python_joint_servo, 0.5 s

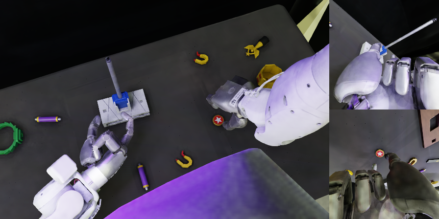R joints 125 -13 -89 113 -55 -39 -24, 397 -222 50, 0 0 -100, -100 1 0, 41, tips -33 -70 202, -28 -118 200, -14 -76 99, 6 -79 90, 22 -88 79. L joints 27 -43 34 94 103 -13 -24, 468 58 125, 96 -27 12, -28 -96 9, 50, tips -50 67 198, -46 127 199, -18 73 100, 1 74 93, 22 80 85. Camera 187 29 789, 35 -14 -93, -37 -93 0
right.servo_j([2.176, -0.224, -1.556, 1.964, -0.955, -0.689, -0.420])
right.gripper.move(0.041)
right.move_thumb(-0.033, -0.070, 0.202)
right.move_index(-0.028, -0.118, 0.200)
right.move_middle(-0.014, -0.076, 0.099)
right.move_ring(0.006, -0.079, 0.090)
right.move_little(0.022, -0.088, 0.079)
left.servo_j([0.464, -0.759, 0.599, 1.632, 1.789, -0.219, -0.420])
left.gripper.move(0.050)
left.move_thumb(-0.050, 0.067, 0.198)
left.move_index(-0.046, 0.127, 0.199)
left.move_middle(-0.018, 0.073, 0.100)
left.move_ring(0.001, 0.074, 0.093)
left.move_little(0.022, 0.080, 0.085)

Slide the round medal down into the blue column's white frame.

right.servo_j([2.132, -0.218, -1.554, 1.937, -0.961, -0.706, -0.432])
right.gripper.move(0.043)
right.move_thumb(-0.033, -0.071, 0.202)
right.move_index(-0.028, -0.118, 0.199)
left.gripper.move(0.052)
left.move_thumb(-0.050, 0.068, 0.198)
